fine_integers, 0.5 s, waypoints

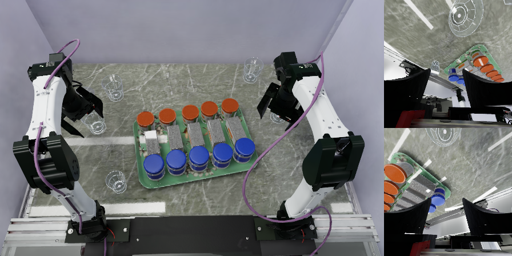R 320 -283 175, 19 -14 -97, -56 -83 1, 86. L 304 338 183, 9 1 -100, 79 -61 7, 86. Camera -180 23 962, 51 -2 -86, -2 -100 2
32026,-28313,17528,29080,-8896,3395,8571,30382,33821,18319,27849,13821,1383,8594

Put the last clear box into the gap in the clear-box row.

31638,-28192,18570,29279,-8848,3370,8620,30371,33812,18324,27854,13823,1361,8640
